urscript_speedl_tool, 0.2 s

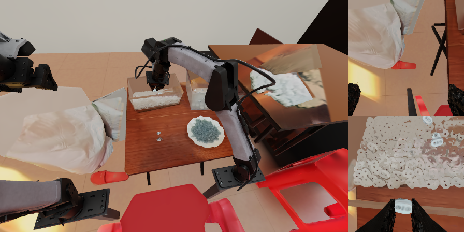R -70 439 540, -24 94 23, 96 19 22, 19. L -384 271 311, -6 90 43, 99 -1 16, 94. Camera 577, 5 77 64, 100 -7 0

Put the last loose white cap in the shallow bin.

speedl(in_tool([0.076, 0.022, 0.115, 0.06, 0.17, -0.11]), a=5) # right
rq_move(212) # right
speedl(in_tool([0.000, 0.000, 0.000, 0.00, 0.00, 0.00]), a=5) # left
rq_move(0) # left
